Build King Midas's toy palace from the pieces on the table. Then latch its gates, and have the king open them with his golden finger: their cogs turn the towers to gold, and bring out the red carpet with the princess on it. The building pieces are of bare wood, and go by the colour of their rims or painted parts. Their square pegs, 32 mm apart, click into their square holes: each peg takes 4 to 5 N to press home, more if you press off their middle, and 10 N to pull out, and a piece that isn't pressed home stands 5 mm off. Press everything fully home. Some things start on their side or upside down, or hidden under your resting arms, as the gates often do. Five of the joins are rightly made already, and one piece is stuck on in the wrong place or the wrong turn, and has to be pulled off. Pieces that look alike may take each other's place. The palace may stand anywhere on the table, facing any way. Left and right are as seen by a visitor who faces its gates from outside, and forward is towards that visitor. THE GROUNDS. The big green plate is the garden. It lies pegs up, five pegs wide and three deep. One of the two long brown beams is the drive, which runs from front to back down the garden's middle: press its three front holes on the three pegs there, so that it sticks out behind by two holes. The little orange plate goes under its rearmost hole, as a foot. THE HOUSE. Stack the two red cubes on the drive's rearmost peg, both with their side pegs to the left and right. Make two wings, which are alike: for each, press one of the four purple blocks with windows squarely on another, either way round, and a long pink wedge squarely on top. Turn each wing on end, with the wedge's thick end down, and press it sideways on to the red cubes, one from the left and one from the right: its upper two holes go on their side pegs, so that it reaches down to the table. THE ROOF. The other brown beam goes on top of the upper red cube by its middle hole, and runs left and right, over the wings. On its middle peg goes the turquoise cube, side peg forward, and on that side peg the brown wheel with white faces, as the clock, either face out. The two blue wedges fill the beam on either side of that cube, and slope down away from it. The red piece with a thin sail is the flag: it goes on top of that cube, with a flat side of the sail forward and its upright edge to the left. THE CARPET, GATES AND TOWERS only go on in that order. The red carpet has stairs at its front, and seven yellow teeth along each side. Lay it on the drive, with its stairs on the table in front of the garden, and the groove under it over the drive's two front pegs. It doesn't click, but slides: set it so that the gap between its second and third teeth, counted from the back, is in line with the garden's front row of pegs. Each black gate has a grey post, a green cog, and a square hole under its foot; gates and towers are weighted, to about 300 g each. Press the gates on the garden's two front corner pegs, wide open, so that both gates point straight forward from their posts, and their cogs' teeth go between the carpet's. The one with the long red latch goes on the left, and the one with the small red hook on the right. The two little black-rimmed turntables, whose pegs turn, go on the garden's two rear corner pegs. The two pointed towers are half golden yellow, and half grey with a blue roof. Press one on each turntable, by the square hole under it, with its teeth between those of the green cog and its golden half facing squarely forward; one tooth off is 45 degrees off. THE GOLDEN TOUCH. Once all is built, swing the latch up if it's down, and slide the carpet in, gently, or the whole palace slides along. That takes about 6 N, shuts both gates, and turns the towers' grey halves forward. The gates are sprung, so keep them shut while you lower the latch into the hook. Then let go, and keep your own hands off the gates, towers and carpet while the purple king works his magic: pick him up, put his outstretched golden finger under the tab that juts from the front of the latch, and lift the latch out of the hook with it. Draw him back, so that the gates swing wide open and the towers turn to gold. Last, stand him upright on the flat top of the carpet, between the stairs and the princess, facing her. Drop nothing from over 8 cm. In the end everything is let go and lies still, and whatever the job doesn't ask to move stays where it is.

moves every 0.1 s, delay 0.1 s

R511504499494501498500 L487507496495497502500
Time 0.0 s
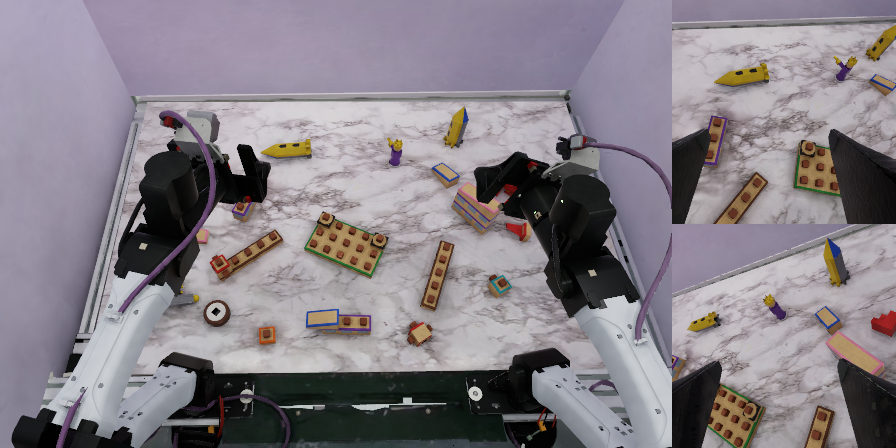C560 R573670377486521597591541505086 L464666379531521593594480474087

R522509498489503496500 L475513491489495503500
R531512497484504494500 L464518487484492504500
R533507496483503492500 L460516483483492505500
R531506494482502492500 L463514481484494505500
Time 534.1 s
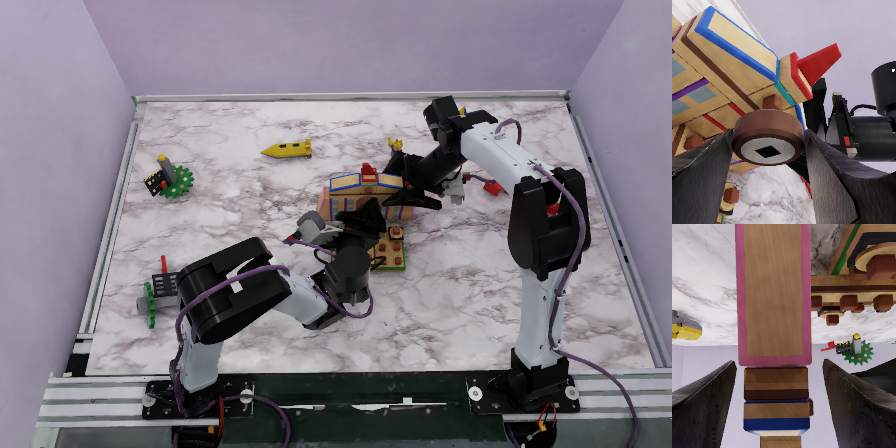C560 R529718396449586498503500400064 L517705381497500600551414502051

R496515499
R495517498
R495518498
R496515498
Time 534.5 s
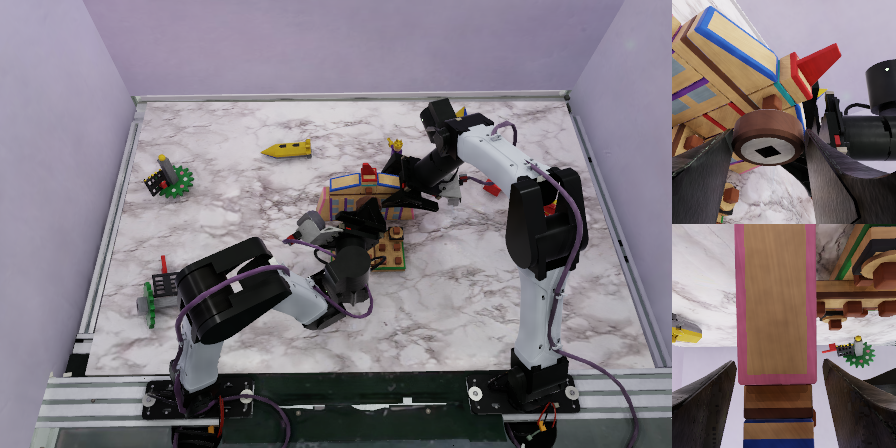C560 R527720396449586498503500400064 L517705381497500600550414502051

R498512498
R499509498
R500509498
R500508498
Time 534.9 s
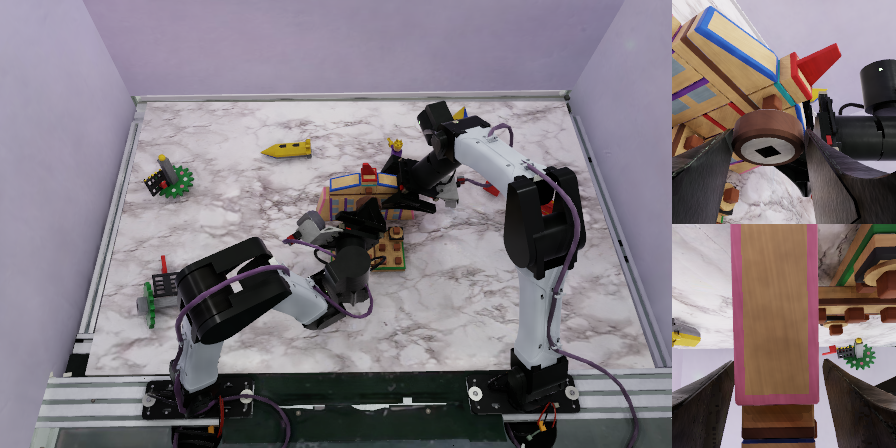C560 R527721396449586498503500400064 L517705381497500600550414502051

R500508498
R500508498
R500508498
R500508498
R500507498
R500505498
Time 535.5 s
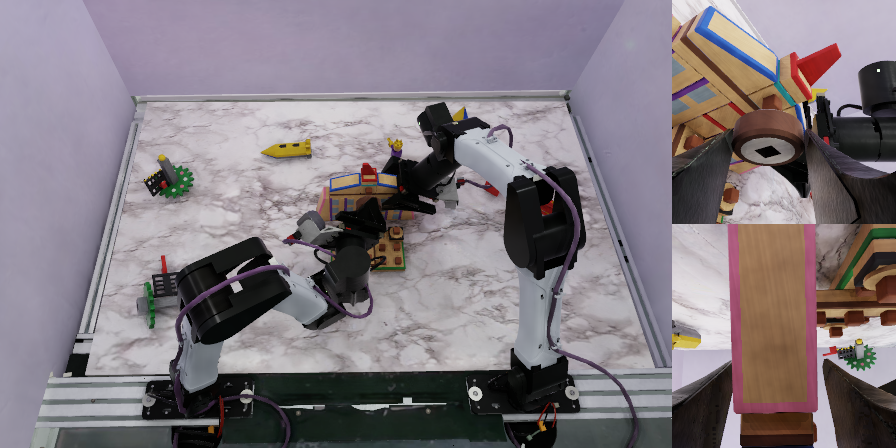C560 R527722396449586498503499400064 L517705381497500600550414502051

R499503499
hold
hold
hold
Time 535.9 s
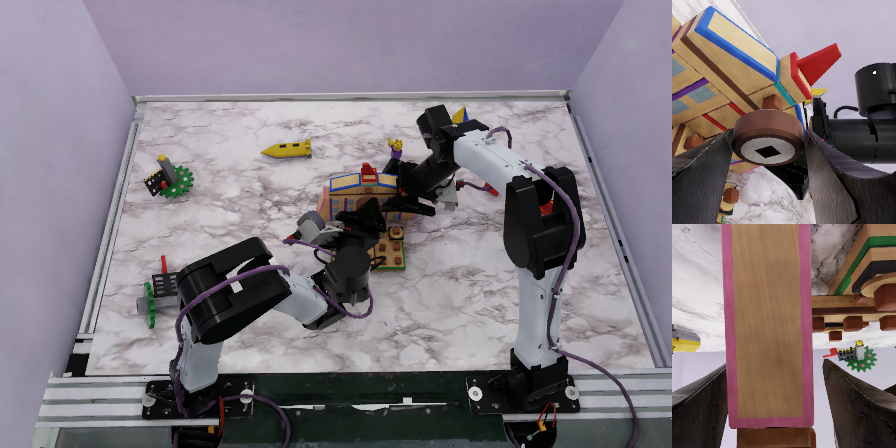C560 R527723396449586498502499400064 L517705381497500600550414502051

hold
hold
R500500499500500500460
R500500500500500500460
R500499500500500500460
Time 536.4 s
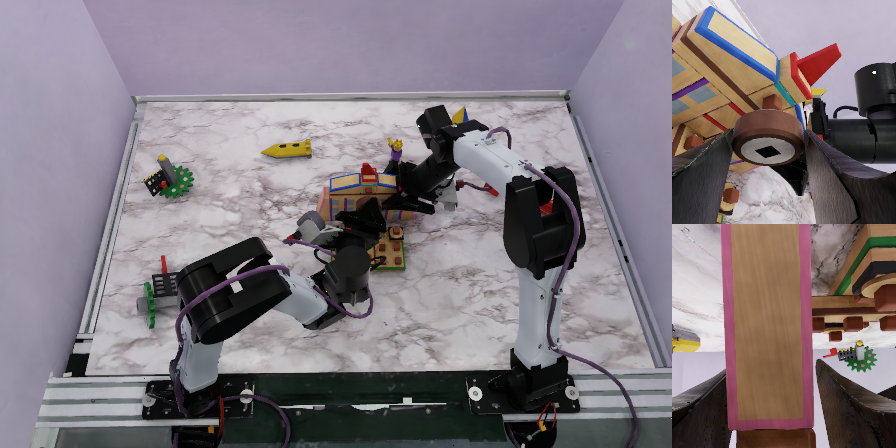C560 R526723396449586498502499400042 L517705381497500600550414502051

R500499500500500500469
R500499500500500500469
R500499500500500500469
hold
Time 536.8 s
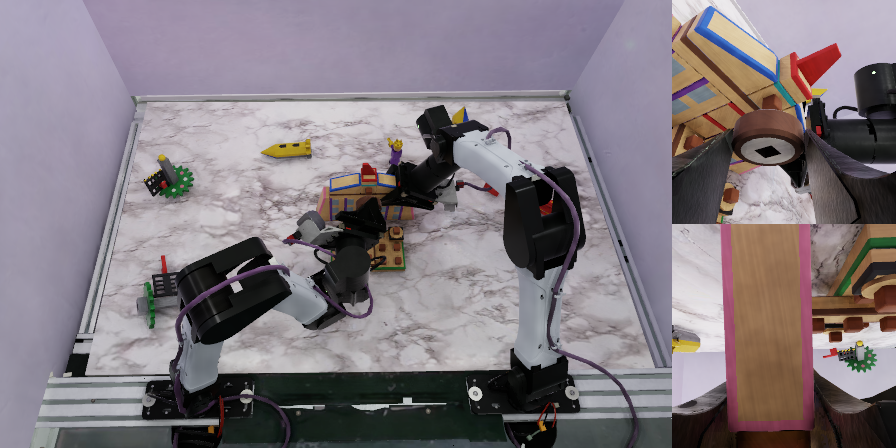C560 R526723396449586498502499400031 L517705381497500600550414502051

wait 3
L500500503
L501500506
L501500507500501499490
L502500508
L502501508
L503501507
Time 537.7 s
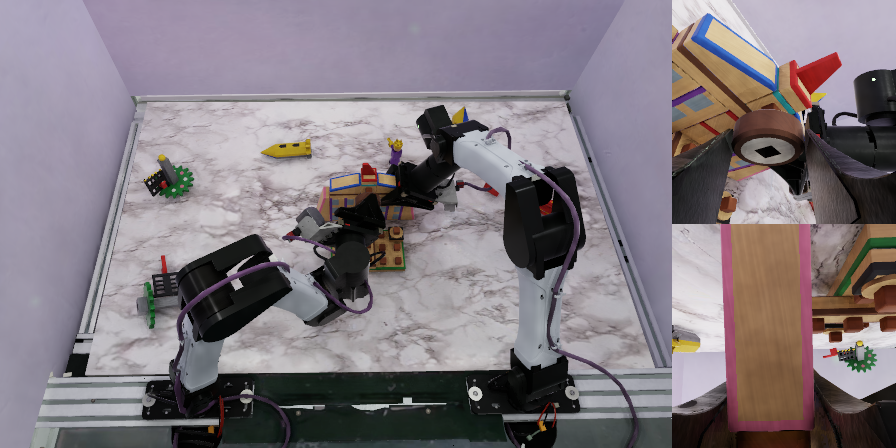C560 R526723396449586498502499400031 L517704384496500600549413502051

L504502505
L503504502
L503504500
L502504499
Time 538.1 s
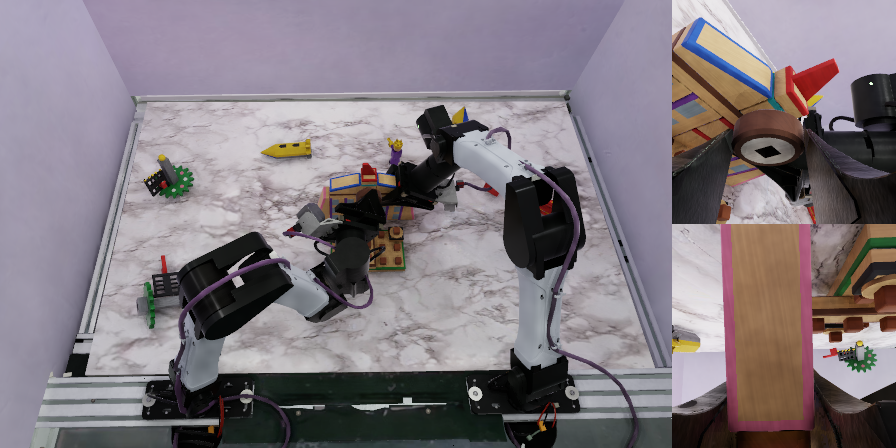C560 R526723396449586498502499400031 L517704385496499600549413501051

L501503499
L501503499
L501503499
L501504500
L501503499
L501503499
L501503500
L501503500
L501503500
L501502500
L501503500
L500502500
hold
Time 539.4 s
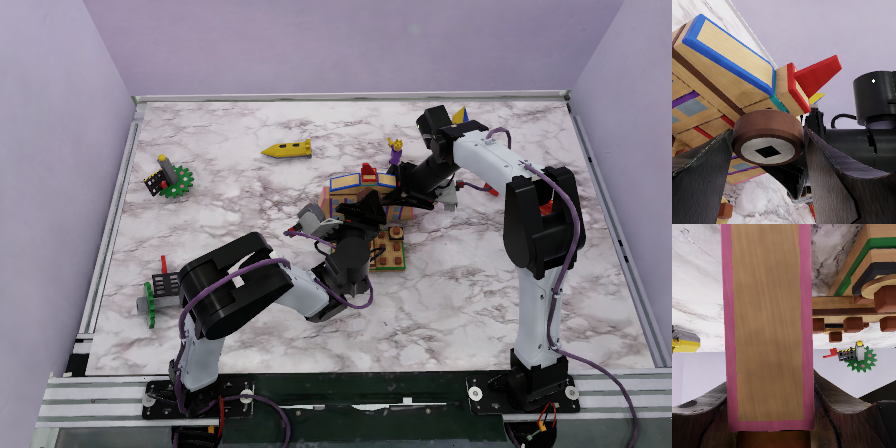C560 R526723396449586498502499400031 L517704385497500600549413501051

hold
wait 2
L500501502
L500501502
L500500503
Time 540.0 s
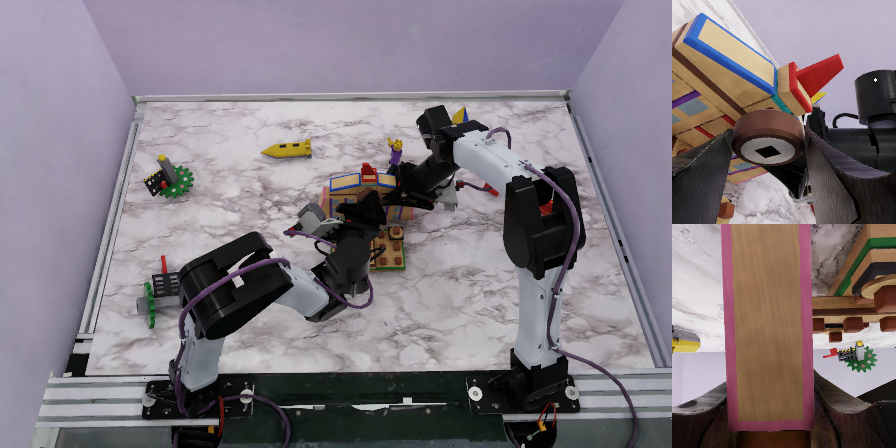C560 R526723396449586498502499400031 L517705386497500600550413501051

L500500503
L501500503
L501500503
L501501503
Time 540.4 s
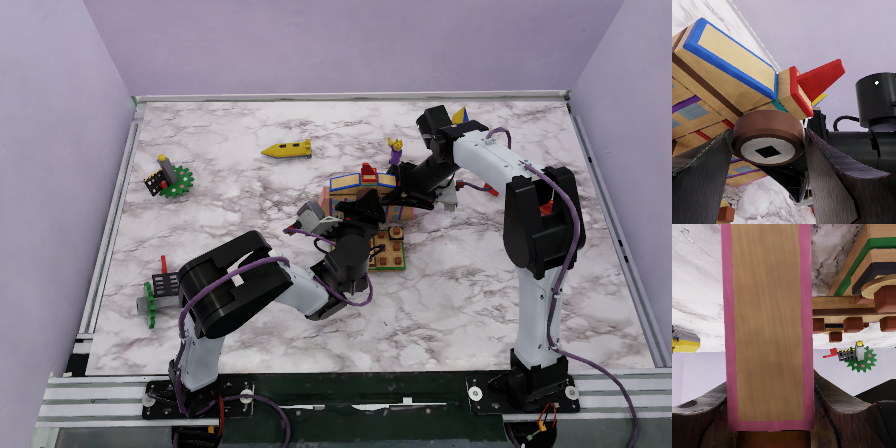C560 R526723396449586498502499400031 L517705386497500600550413501051

L501500502
hold
hold
hold
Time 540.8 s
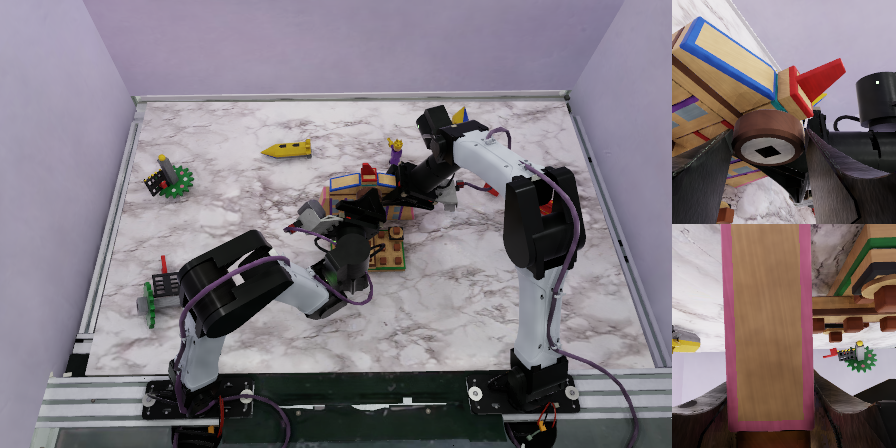C560 R526723396449586498502499400031 L517705387498500600550413501051

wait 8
L500500502
L500500504
L500500506501501499490
L500500507
R500501490496498500490 L494498510501499499490
R499502479492497499490 L487496514501496498490
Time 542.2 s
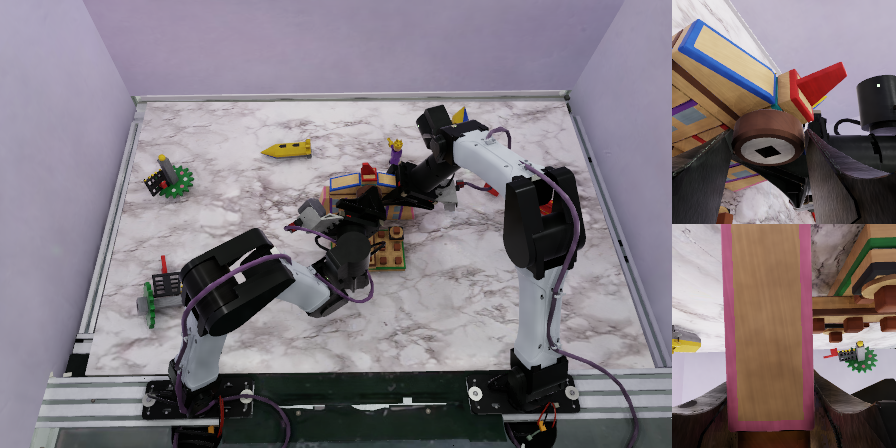C560 R527723396449586498502499400031 L517705388497500600549413501051

R498503469488496499490 L481494518501493498490
R498505459484494499490 L476492521502490497490
R498506451481493499490 L472491522502488497490
R498507442478492499490 L467489525503485496490
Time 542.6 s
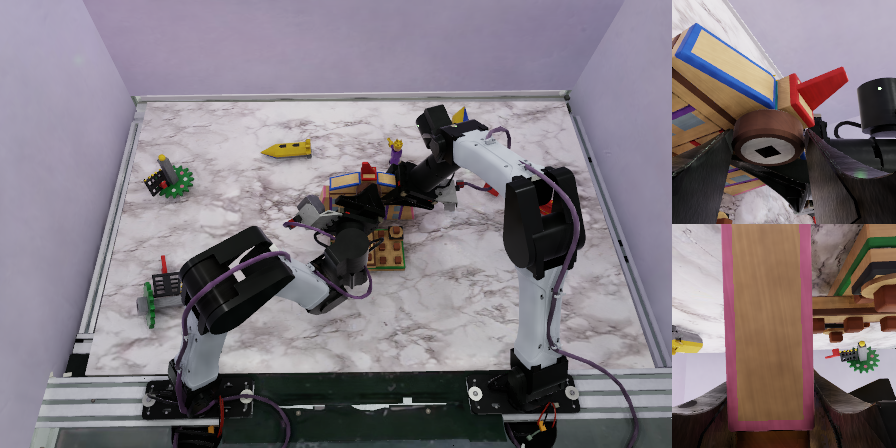C560 R526723396449586498501499400031 L517705390498500600549413501051

R498507443478492499490 L468489525503485496490
R498507443478492499490 L468489524503486496490
R499507443479491499490 L468489523503486496490
R499507442479490499490 L469489522503486497490
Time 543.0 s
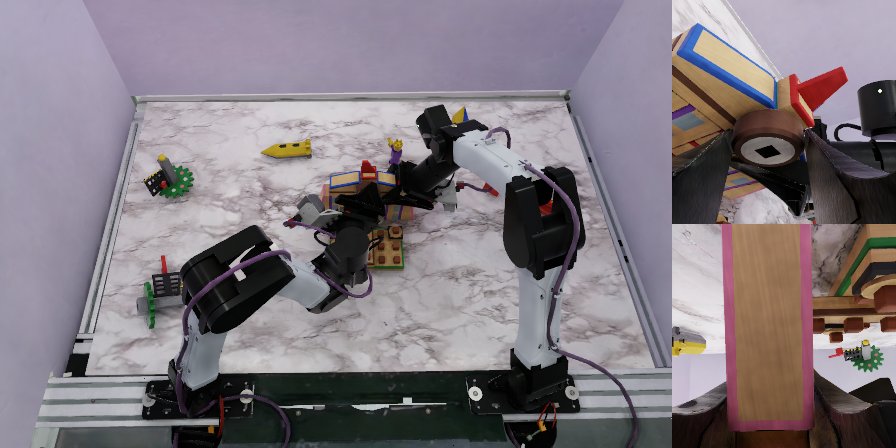C560 R526723396449586498499498400031 L517705390497500600549413501051

R499505456485492500490 L477492516502490497490
R500504467489493500490 L483494510501493498490
R500504468490493500490 L484494509501493498490
R500503476493494500490 L489496506501496499490
R500502483496494500490 L493497503501497500490
R500501488498495500490 L496499500500499500490
R500500492500496500490 L498499498500500500490
R500500493500496500490 L499499498
R500500494500496501490 L499500495
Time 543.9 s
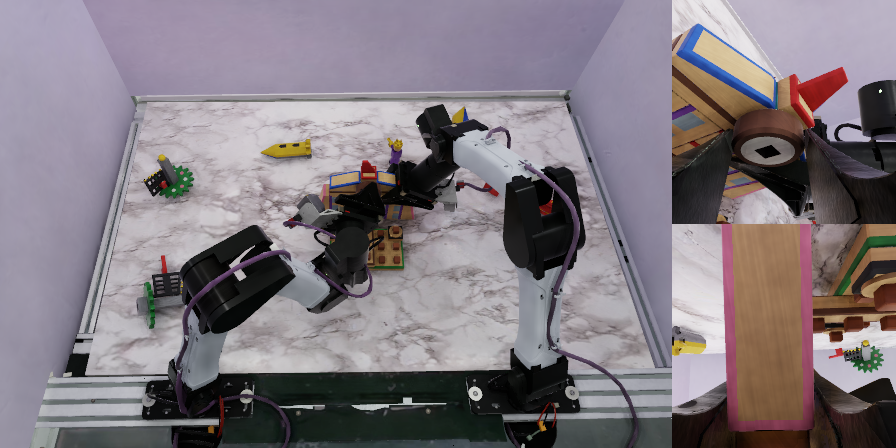C560 R526723396449586499500498400031 L517705390497500600549413501051

R500500496501497501490 L500500493500500501490
R500500497501497501490 L500501490
R500500498501497501490 L500501490500501501490
R500500498501497501490 L499501491
R500500498501497500490 L499501491
R500500498501497501490 L499501494
R500500498501497501490 L499501497
L499501497
R500500498 L498501497
R500500498 L499501496
R500500498 L500501496
R500500498 L500501495
R500500498 L500501495
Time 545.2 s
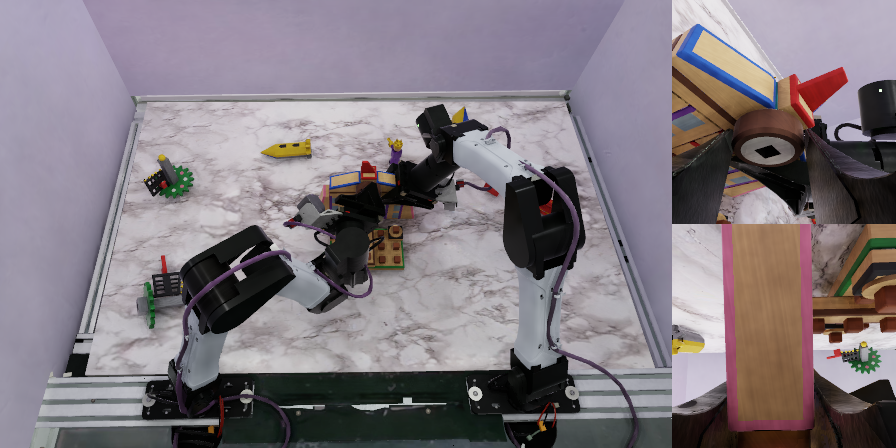C560 R526723397449586499501499400031 L517705390497500600549413501051

R500499498 L500501496
R500499498 L500501496
R500500498 L500501496
R500499498 L500501495
R500499498 L500501496
R500499498 L499501496
R500499498 L499501497
R500500498 L499501496
R500500498 L499501496
R500499498 L499501496
R500500498 L499501497
R500500498 L499501497
R500499498 L498501497
R500500498 L498501497
R500499498 L498501497
R500499498 L498501497
R500499498 L498501497
R500500498 L498501498
L498501498
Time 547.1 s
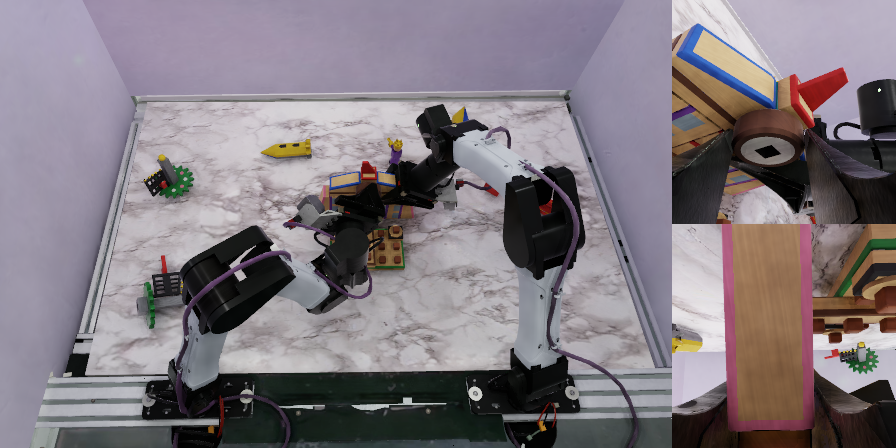C560 R526723396449586499502500400031 L517705390497500600548413501051

L498501499
L498501499
R500500499499501500534 L498501499499500501519
R500500499499501500534 L498501499499500501519
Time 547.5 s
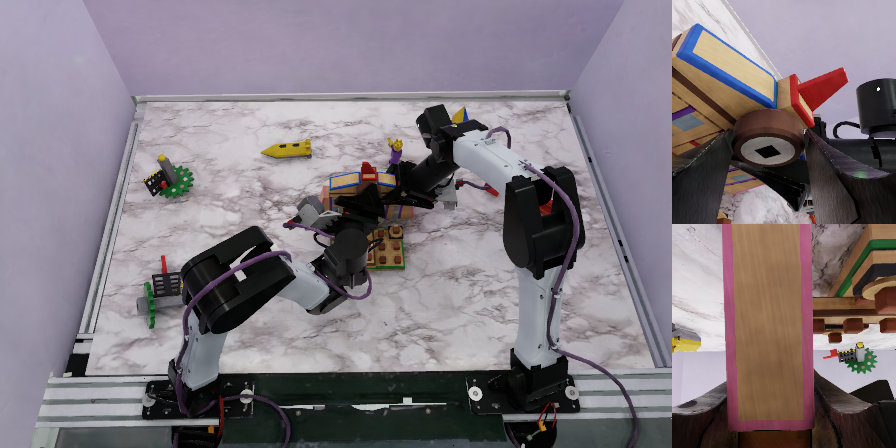C560 R526723396449586499503500400032 L517705390498499600548413501051

R500500499499501500532 L498500499499500501518
R502501500
R503502501499503498500 L500498500
R503502501499503498500 L500498500
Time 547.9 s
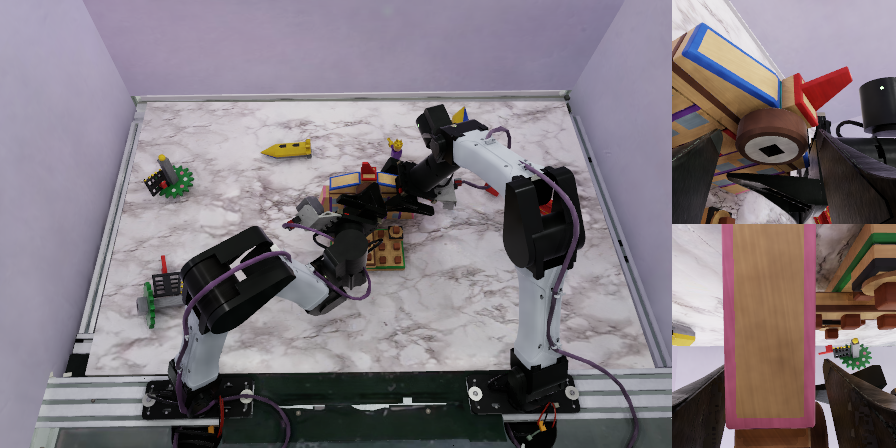C560 R526722396447585498505501400064 L517705390498500600549413501069

R503502501499503498500 L500498500
R506496503499503497500 L497495494
R510490504499503497500 L494493489
R513484505499503497500 L490490483
R515482505499503498500 L489484479
R518483504498504497500 L483482474501499499500
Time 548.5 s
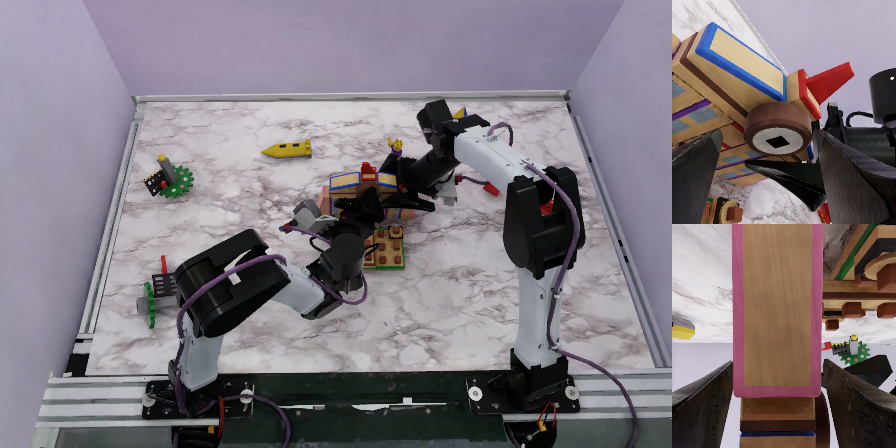C560 R526719396447585498506502400064 L515705386499501600550414501069

R519482503498504497500 L476482470500498501500
R515486501498504497500 L478486476
R515484500498503498500 L471487482498496506500
R516482500498503498500 L465489487495496511500
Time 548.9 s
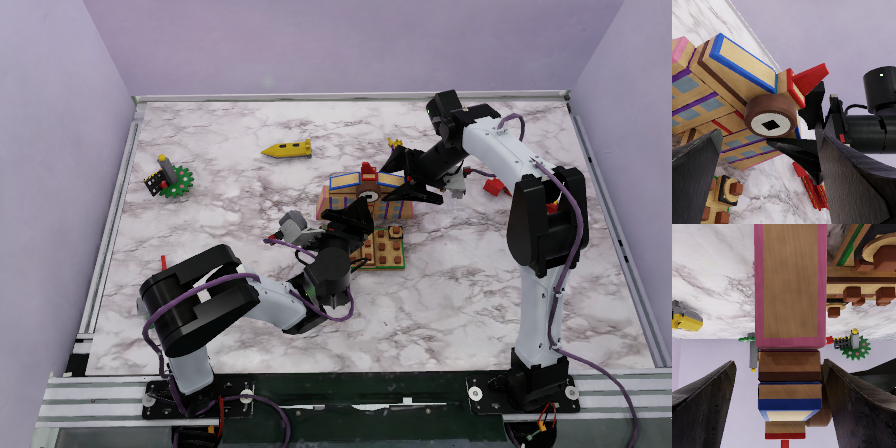C560 R529715398447585498506501400064 L510700378500500600549413500069

R515483501499503498500 L469496490494497512500
R517479501499504498500 L468497495493497515500
R519477499499504498500 L468504500491496518500
R524468497499503497500 L461511503488496523500
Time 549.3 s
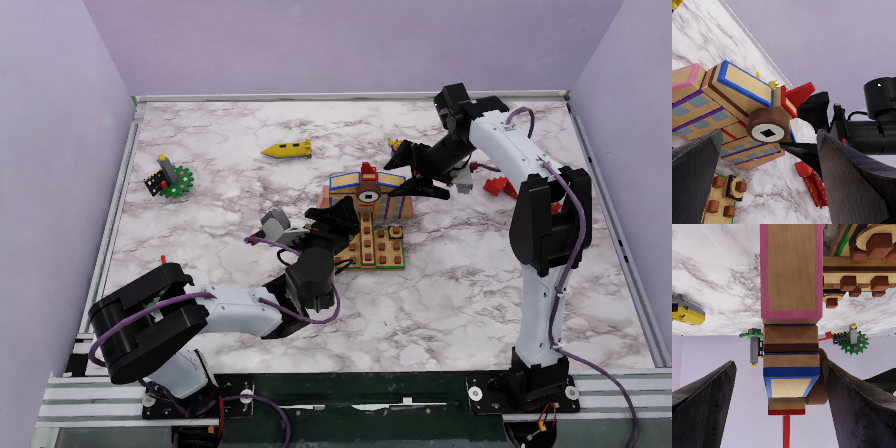C560 R532711398447585497506500400064 L502694374498502600555416503069

R529460497501503497500 L459509503486496523500
R536465498506498493508 L460509502485498522500
R542475498510494489508 L462510501483499522500
R543489499514491484506 L463508501482500521500
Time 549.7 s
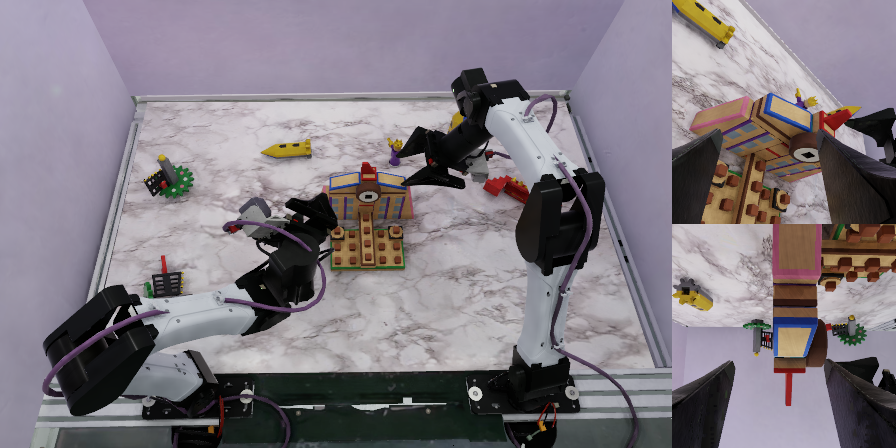C560 R539702400448585499507503400068 L489694375492511599567427514069

R544500502516489481500 L463503500482500519500
R543506505517488479500 L460502498481500518500
R543509508518487478500 L458502496479500517500
R543511510517488477500 L455502496477500516500
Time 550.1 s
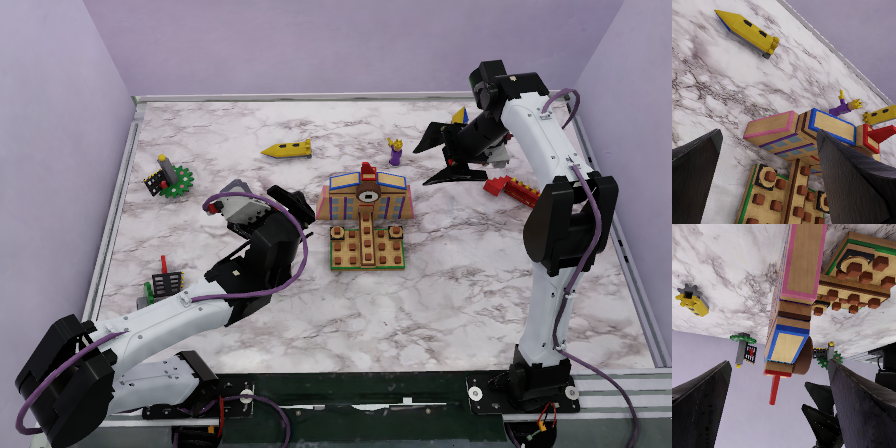C560 R548701400458591505521515403071 L477693376487524596577441525069

R543512512517489477500 L454502495476501515500
R536509511514492481500 L465504494480502511500
R537509512514493481500 L466504491479502509500
R538509514514492480500 L466502490478502508500
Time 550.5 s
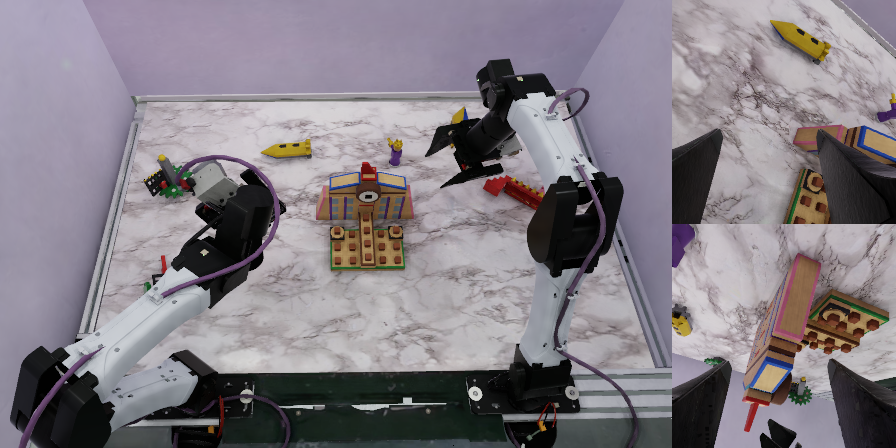C560 R556705402470595511537522410071 L463692376481540590582456537069

R535507512513494482500 L469497492481501506500
R538506514513494480500 L466495493481501504500
R541505514514493478500 L465499491478502503500
R537503513512495481500 L471501492481502502500
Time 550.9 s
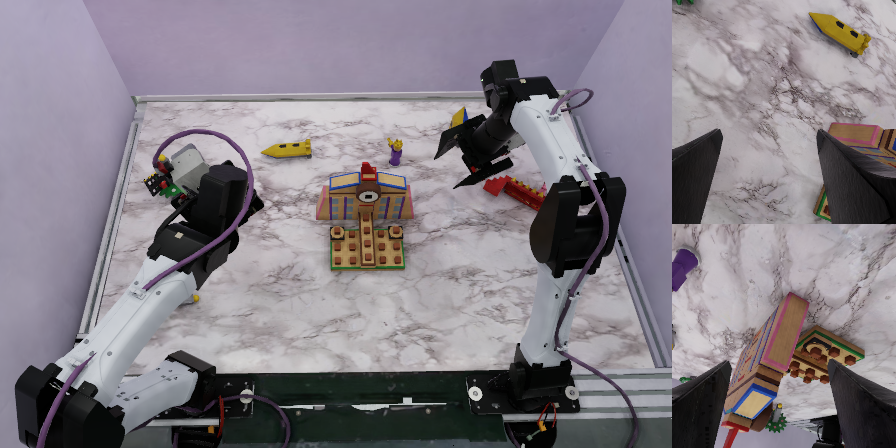C560 R563708404480597517549524416071 L452691375477553581583467545069

R541503514512494479500 L476499493483502501500
R545502516513493477500 L481500492484504500500
R551504516513492473500 L481498494486503499500
R555504516513491471500 L480496495488501498500
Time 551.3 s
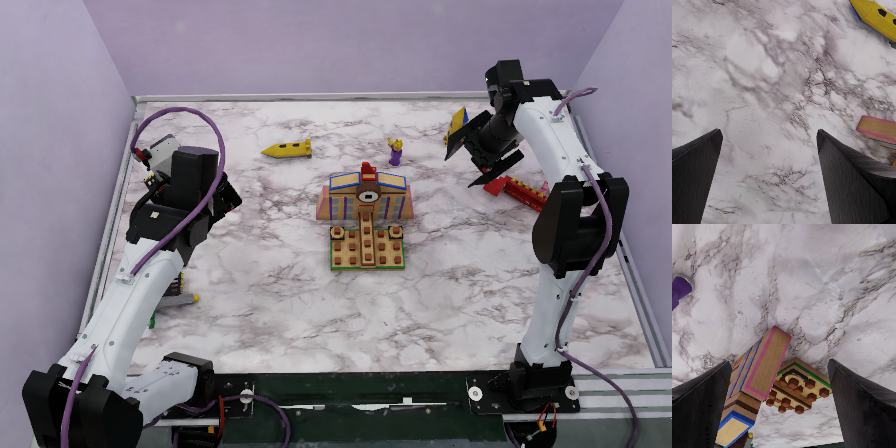C560 R571710406492597523562523425071 L443691373476566571583475550069

R557503517513491470500 L491497496492502498500
R558503518512491469500 L497497497495502499500
R556505517511493471500 L500497499498502500500
R551507516510495473500 L500496501
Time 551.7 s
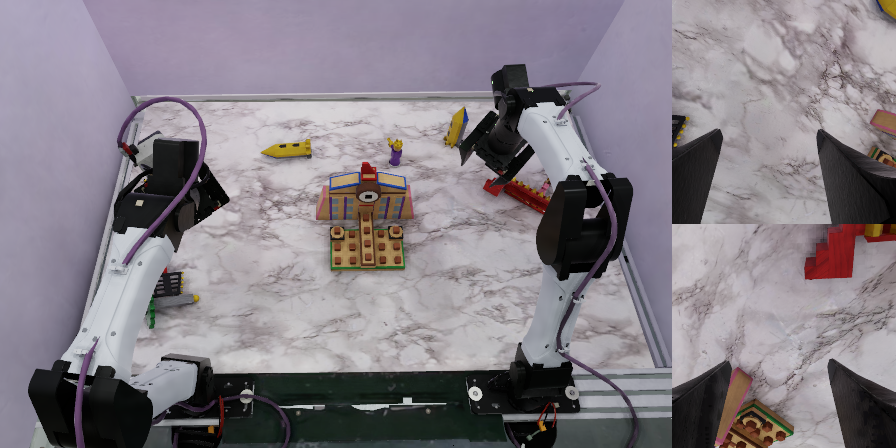C560 R582715409509595529576512436071 L440691371478572566583478551069

R545506514509497476500 L499495503
R536505512509500482500 L499494503
R528503511509502486500 L499494503
R522503509509504490500 L499494503
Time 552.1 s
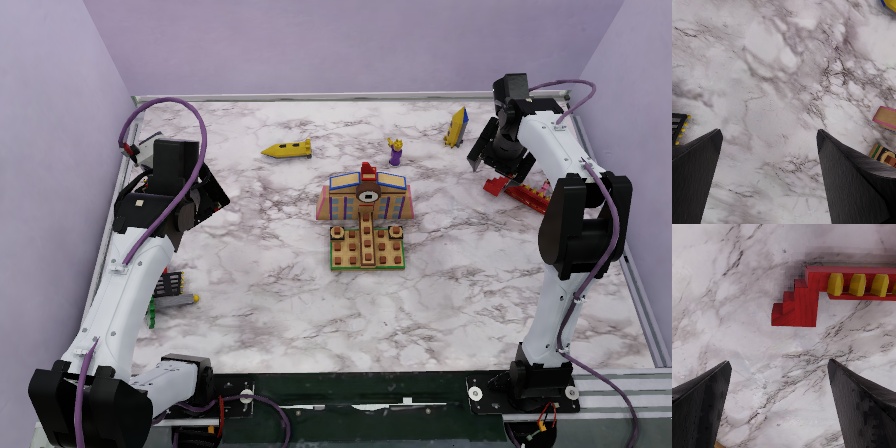C560 R590720410520593532582502443071 L440691371478572566584479551069

R519500508509505491500 L499494503
R518496508509506492500 L499494503
R517495508508506493500 L499494503
R516495508508506493500 L499496503
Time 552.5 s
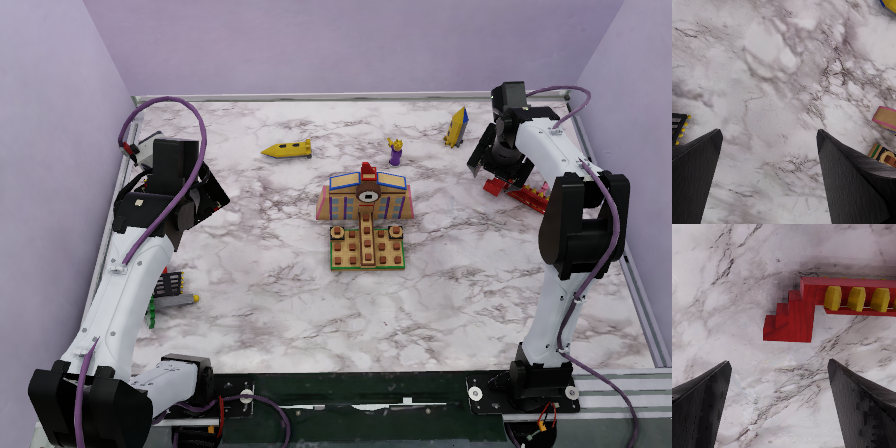C560 R591724410522592533583500445071 L440690371478572566584479551069

R516497506508507494500 L499499502
R516499504507507494500
R516497504507507494500
R516492506507507494500
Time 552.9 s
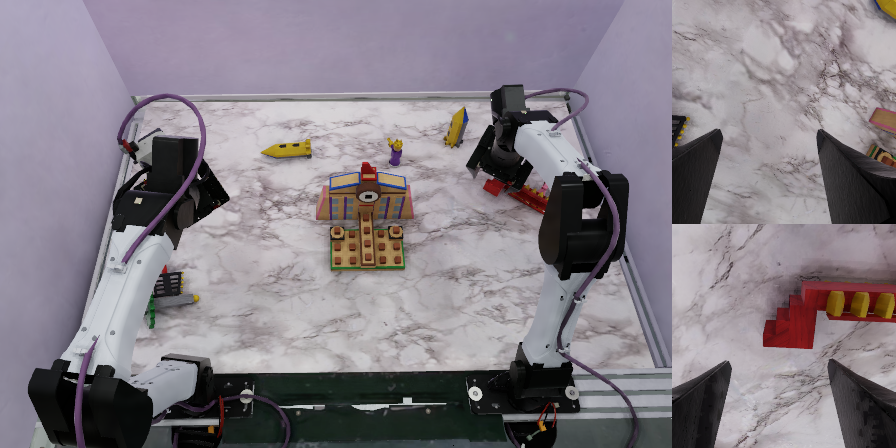C560 R591726410522591534584500445071 L440690372478572566584479550069

R516490506507507494500
R516490505507507494500
R516490505507507494500
R516490505507507494500
R516490505507507494500
R516490505506507494500
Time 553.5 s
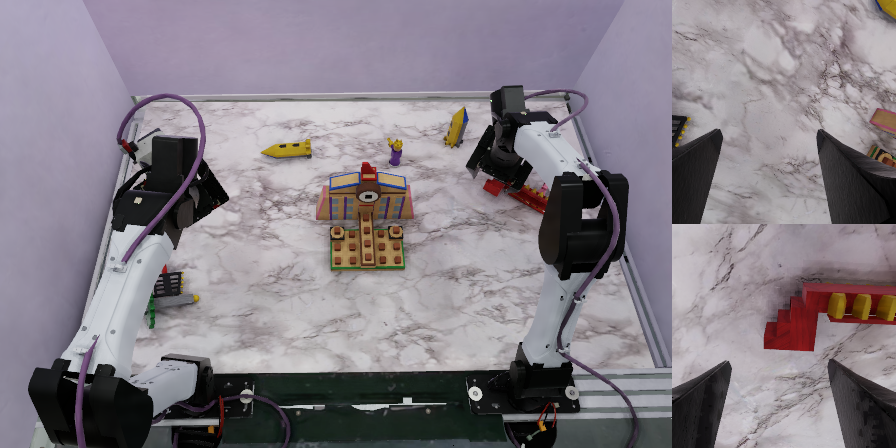C560 R592726411522591535584500445071 L440690372478572566583479551069

R514491504506506494500
R512492504505506495500
R511492504505506495500
R511492503505506496500
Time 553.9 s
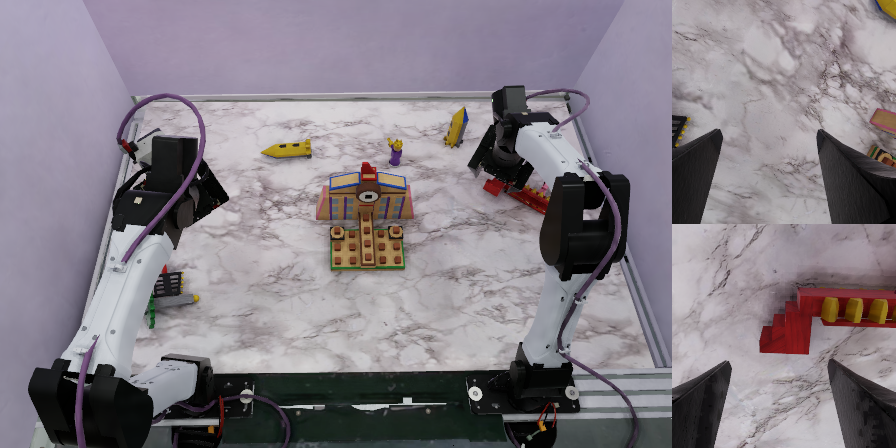C560 R593726411524590535583500444071 L440690372478572566583479551069

R511492503505505496500
R510492503505505496500
R511493503504505496500
R511493503504506496500
R510493503504505496500
R510493503504505496500
R510493503504505496500
R510494503504505496500
R510494503504506496500
R510493503504506496500
R510493503504505496500
R510493503504505496500
R510494503504505496500
R510498504504506496500
R510503505504506496500
R510508506504506496500
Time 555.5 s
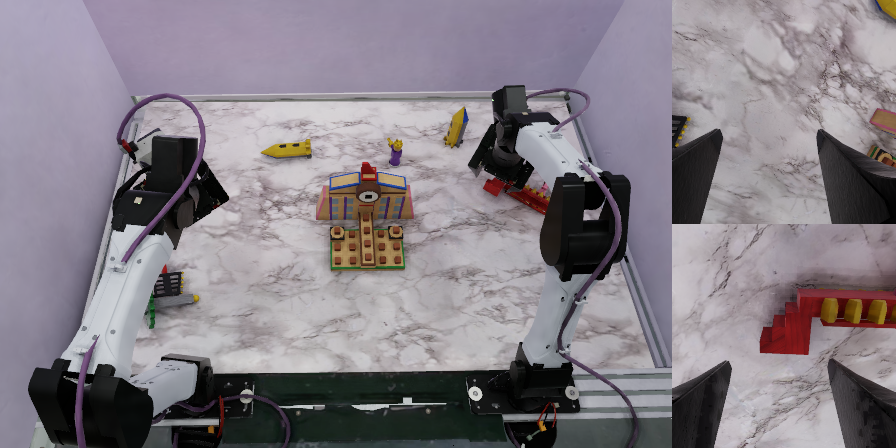C560 R593726411524590536583500444071 L440690372478572566583479551069

R510512506503506495500
R510516505503506495500
R510519504502506495500
R509522502502506496500
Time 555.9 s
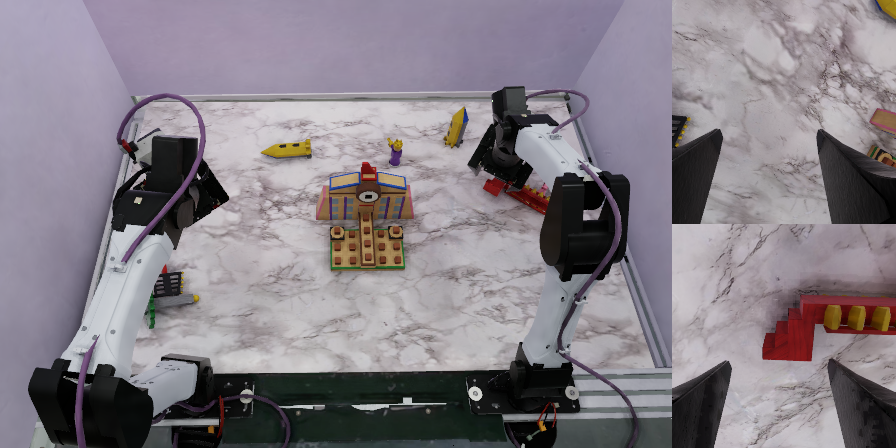C560 R593727412525589538583501444071 L440690372478572566583479551069

R509522502501505496500
R509522503501505496500
R509521503501505496500
R508521503501505496500
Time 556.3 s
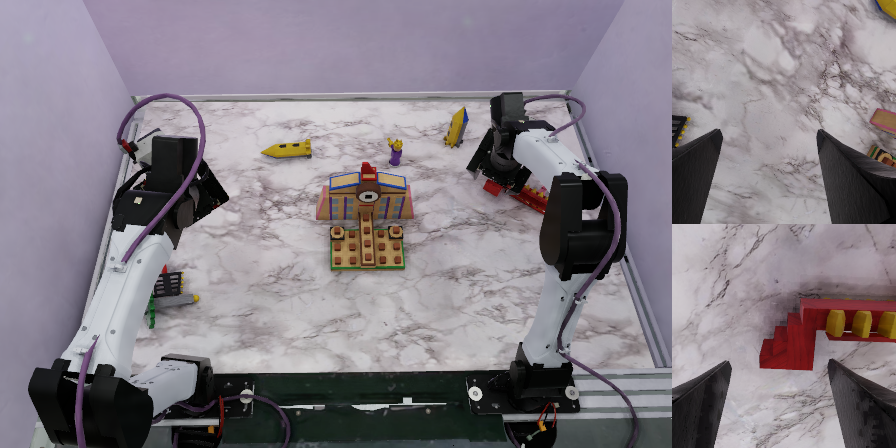C560 R593730412525589539583501444071 L440690372478572566583479551069

R509522501500505496500
R509519501500505496500
R508517501500505496500
R508514501500505496500
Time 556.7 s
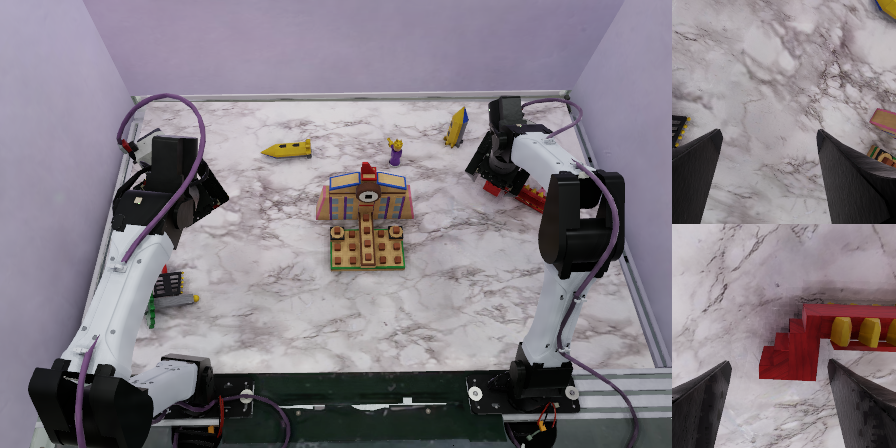C560 R593732413525589539583501444071 L440690372478572566583479551069

R508512501500505496500
R509512500500505496500
R509512500500505496500
R509512500500505496500
R508512500500505496500
R509512499500505496500
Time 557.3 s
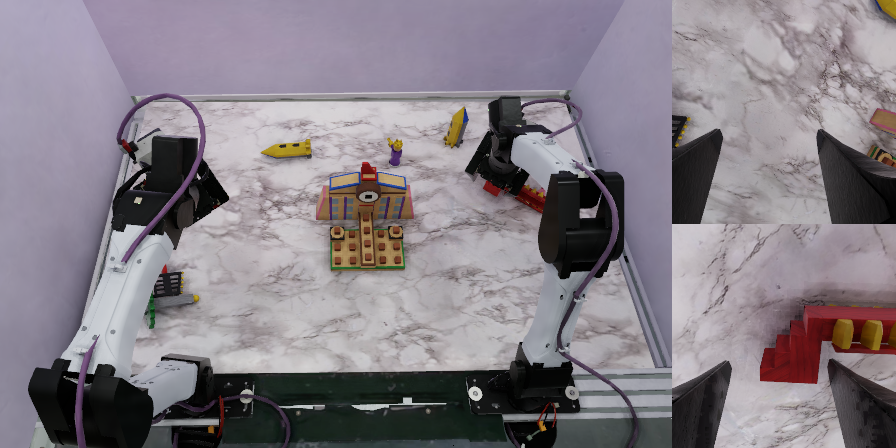C560 R593733413525589539583501444071 L440690372478572566583479551069

R508511499500505497500
R507509500500505497500
R506508501500505497500
R506507500500505497500
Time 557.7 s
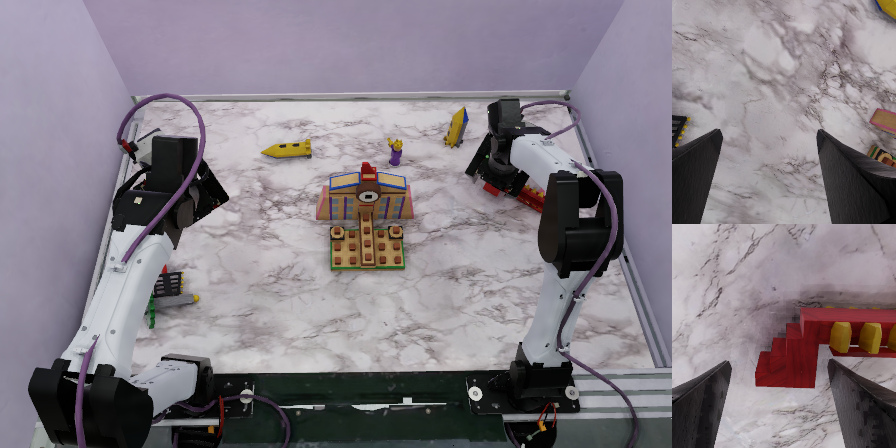C560 R594734413526588539583500444071 L440690372478572566583479551069

R506507500500504498500
R506506501501504498500
R505506501501504498500
R505506501501504498500
